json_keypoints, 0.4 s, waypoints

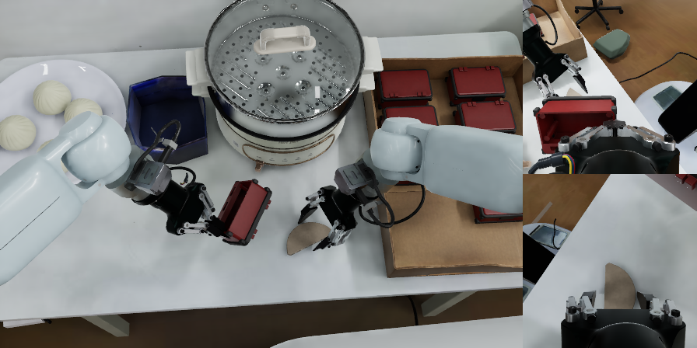R 411 -100 18, -19 46 -86, 93 37 -1, 62. L 382 54 146, -26 -58 -77, -87 48 -7, 3. Camera 91 18 1094, 39 -3 -92, -8 -100 0
{"right": {"points": [434.0, -155.8, 121.4, 372.5, -115.4, 18.0, 448.8, -84.6, 17.4]}, "left": {"points": [413.4, 124.0, 237.8, 372.3, 59.3, 144.8, 392.0, 48.4, 146.4]}}

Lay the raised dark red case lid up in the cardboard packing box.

{"right": {"points": [435.3, -169.1, 207.6, 359.0, -116.2, 113.9, 461.7, -77.5, 116.3]}, "left": {"points": [375.6, 137.0, 254.5, 371.4, 52.5, 168.7, 387.0, 44.4, 178.3]}}
